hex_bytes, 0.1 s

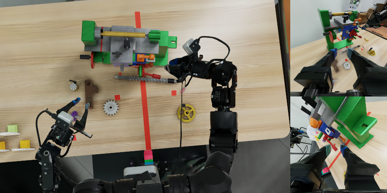R 78 1273 211, -83 51 20, 52 62 59, 25. L -201 1233 83, 49 25 84, 87 -2 -50, 28. Camera 1470, 0 100 8, 100 0 0

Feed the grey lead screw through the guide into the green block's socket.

7E181C8237A87B8755BD37ED7C67D68077FC826B35
